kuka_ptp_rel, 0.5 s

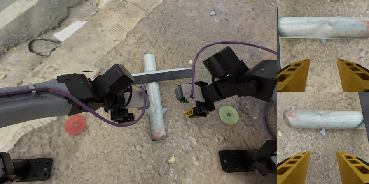R joints 34 83 47 -38 -26 -55, 197 -183 73, -3 51 -86, 100 5 -1, 59. L joints -59 107 70 -26 13 25, 193 12 53, 4 -49 -87, -100 -7 0, 60. Camera 49 2 547, 39 -3 -92, -4 -100 2

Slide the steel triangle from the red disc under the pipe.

R: GRIP(60.3)
L: PTP_REL {A1 -0.03, A2 0.23, A3 0.28, A4 -0.31, A5 -0.04, A6 0.10}
L: GRIP(59.8)
